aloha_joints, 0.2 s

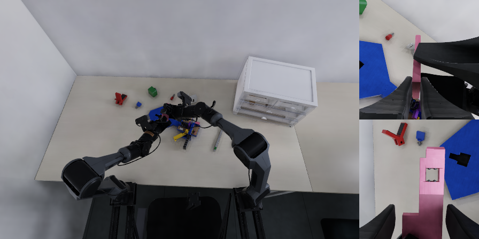R joints 31 112 -81 60 31 2, 357 100 183, 26 74 -62, -3 -63 -77, 52. L joints -41 81 -26 -30 -28 -23, 324 116 184, 85 -34 -41, 0 -77 64, 8. Camera -93 13 992, 46 2 -89, 3 -100 -1
[-0.714, 1.409, -0.457, -0.530, -0.494, -0.406, 0.08, 0.534, 1.946, -1.419, 1.043, 0.538, 0.035, 0.53]

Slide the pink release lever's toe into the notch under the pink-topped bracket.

[-0.714, 1.409, -0.457, -0.530, -0.494, -0.406, 0.00, 0.531, 1.944, -1.412, 1.047, 0.539, 0.030, 0.54]
